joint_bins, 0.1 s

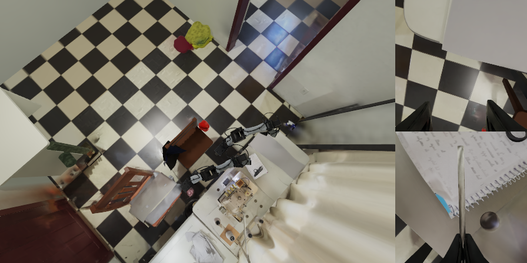R joints 68 117 85 -30 12 22, 214 216 76, 36 35 -86, 69 -72 -1, 5. L joints 62 93 87 -70 -2 46, 157 534 192, 8 22 -97, 28 -94 -19, 46. Camera 7 -146 1779, -16 16 -97, 71 70 0

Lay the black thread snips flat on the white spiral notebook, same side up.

126 141 147 120 129 130 1 133 126 129 127 129 123 122
